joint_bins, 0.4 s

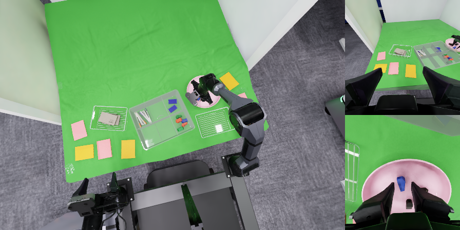R joints 11 124 -81 0 50 -103, 401 -233 25, 1 0 -100, 92 40 1, 40. L joints -1 -1 -27 -1 64 1, 108 298 252, 86 -3 -52, -5 -100 -3, 100. Camera 142 -2 884, 22 -6 -97, -24 -97 0

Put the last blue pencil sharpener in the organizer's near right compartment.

128 128 128 128 128 128 12 128 128 128 128 128 128 255
